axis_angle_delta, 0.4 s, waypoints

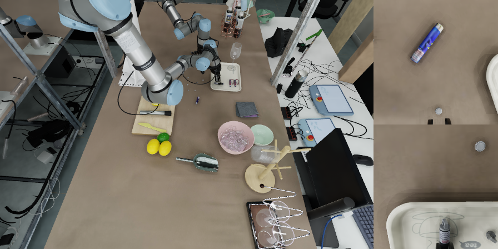R 591 -70 24, 34 -2 -94, 5 100 0, 12. L 453 113 43, -1 0 -100, 93 -36 -1, 18. Camera 417 -1132 1011, -3 57 -82, 100 6 0

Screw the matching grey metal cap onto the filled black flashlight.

right position: -0.2 0.1 -0.2; rotation: 0.76 -0.25 0.60 0.1; gripper: 2.4
left position: 0.0 0.0 0.0; gripper: 1.8
